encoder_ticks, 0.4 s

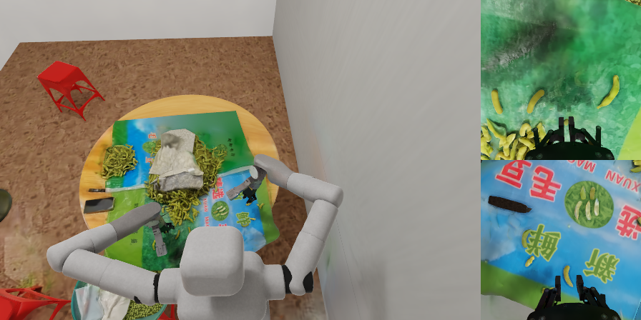R joints 101 32 -121 -85 34 9 61, 415 -114 103, -13 23 -96, 87 50 0, 24. L joints 68 110 -38 -117 25 -24 -56, 294 304 30, 1 -1 -100, -25 97 -1, 7. Camera -83 -47 1302, 52 -3 -85, -6 -100 0
3199,2409,670,1078,2438,2145,2738,24,2826,3294,1611,714,2327,1776,1414,7

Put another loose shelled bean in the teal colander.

3199,2409,670,1078,2438,2145,2738,24,2725,3048,1618,642,2246,1712,1231,4
